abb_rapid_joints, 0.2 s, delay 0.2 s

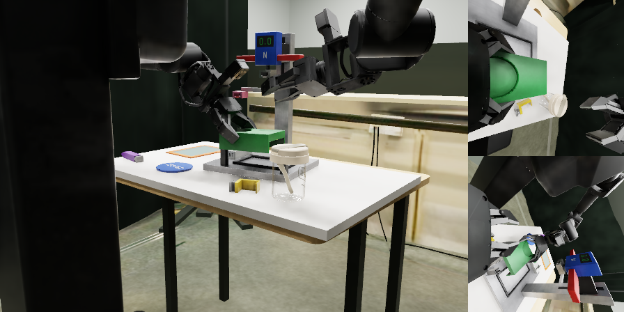R joints 41 -81 10 -118 -48 -14 48, 181 -180 226, -7 94 -34, 94 -5 -34, 40. L joints -29 41 -78 -120 29 40 -6, 239 -56 100, 11 -69 -71, -98 -17 1, 92. Camera -553 -718 276, 73 65 -21, 67 -75 0
T_ROB_R: MoveAbsJ [41.2,-80.9,10.1,-117.8,-47.6,-14.2,48.1], vmax, fine, tool0;
T_ROB_R: g_MoveTo 39.6;
T_ROB_L: MoveAbsJ [-28.8,41.4,-77.5,-119.7,28.7,40.3,-5.8], vmax, fine, tool0;
T_ROB_L: g_MoveTo 92.2;

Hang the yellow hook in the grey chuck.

T_ROB_R: MoveAbsJ [29.6,-81.2,12.3,-126.0,-37.2,5.0,51.8], vmax, fine, tool0;
T_ROB_R: g_MoveTo 38.2;
T_ROB_L: MoveAbsJ [-30.2,38.3,-78.2,-107.1,25.9,32.0,-11.1], vmax, fine, tool0;
T_ROB_L: g_MoveTo 77.5;
